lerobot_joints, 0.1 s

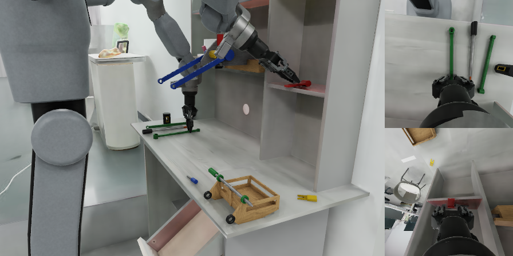R joints 42 59 -95 102 -41 -10 -68, 643 -206 301, 73 -27 -63, 29 95 -8, 41. L joints 149 72 -34 -66 10 -33 2, 532 329 11, -1 0 -100, -10 99 0, 12. Camera 25 -881 410, 38 88 -28, 92 -40 0
{"right_j1.pos": 41.8, "right_j2.pos": 59.4, "right_j3.pos": -95.1, "right_j4.pos": 101.9, "right_j5.pos": -41.2, "right_j6.pos": -10.5, "right_j7.pos": -68.0, "right_grip.pos": 40, "left_j1.pos": 148.6, "left_j2.pos": 71.8, "left_j3.pos": -33.9, "left_j4.pos": -66.2, "left_j5.pos": 10.4, "left_j6.pos": -33.5, "left_j7.pos": 2.2, "left_grip.pos": 12}

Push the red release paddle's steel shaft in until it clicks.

{"right_j1.pos": 41.1, "right_j2.pos": 59.6, "right_j3.pos": -95.4, "right_j4.pos": 100.7, "right_j5.pos": -41.4, "right_j6.pos": -10.4, "right_j7.pos": -67.2, "right_grip.pos": 39, "left_j1.pos": 148.7, "left_j2.pos": 71.8, "left_j3.pos": -33.9, "left_j4.pos": -66.2, "left_j5.pos": 10.3, "left_j6.pos": -33.6, "left_j7.pos": 2.2, "left_grip.pos": 0}
